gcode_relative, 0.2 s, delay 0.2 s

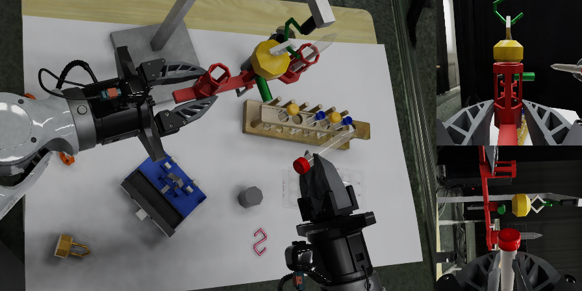R 274 -190 324, 98 18 2, -1 -6 100, 15. L 380 -47 300, 26 -96 0, -96 -26 0, 29. Camera 149 203 924, 22 -38 -90, -10 -93 37

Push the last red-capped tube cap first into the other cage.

T1 G91 G1 X0.1 Y8.6 Z6.7 A-5.9 B-2.3 C0.8 S0.0
T2 G91 G1 X0.0 Y0.0 Z0.0 A0.0 B0.0 C0.0 S0.5
